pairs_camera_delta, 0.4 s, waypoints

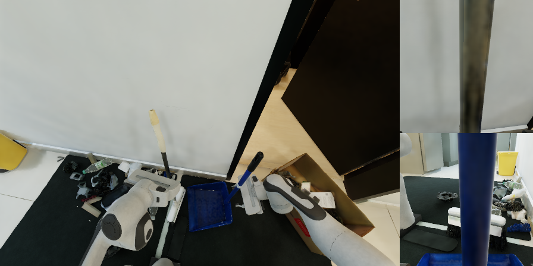R 196 345 869, -91 30 28, -10 -83 55, 78. L -159 176 682, 27 -27 92, 95 22 -22, 78. Camera 1186, -2 -55 -83

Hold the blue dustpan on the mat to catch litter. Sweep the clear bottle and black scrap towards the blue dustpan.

R: position x=-31 y=+8 z=+15 rotation rx=+0.0 ry=+1.0 rz=+2.3 grip=+1 | L: position x=+15 y=-12 z=+38 rotation rx=-0.5 ry=+0.4 rz=+0.5
